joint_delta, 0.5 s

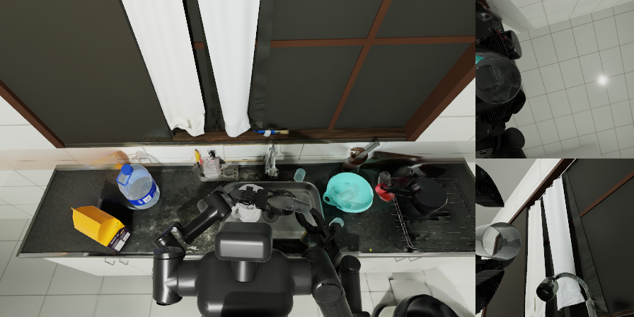R joints 33 -22 -23 -101 -112 61 55, 293 -265 280, 64 49 59, 34 51 -79, 79. L joints -29 20 -50 -107 23 3 -48, 303 -208 314, -22 -98 4, -94 20 -26, 52. Camera -113 4 1321, 54 1 -84, -1 -100 -2

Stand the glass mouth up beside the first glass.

R482417474580534532528501 L509627555354569626543459
